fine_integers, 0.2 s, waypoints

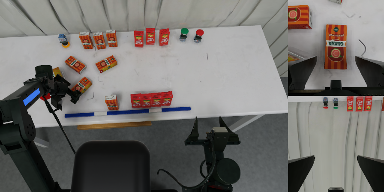R 253 -269 261, 100 -1 -8, 1 100 0, 79. L 482 277 47, 37 -31 -88, -63 -77 0, 81. Camera 61 -48 927, 39 -1 -92, -2 -100 0
25253,-26948,26108,147,16517,-80,7889,48248,27663,4655,27208,-9732,6995,8146

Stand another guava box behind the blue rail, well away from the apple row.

25239,-26919,26108,106,16543,-39,7960,48179,27512,2900,27221,-9738,6866,8167
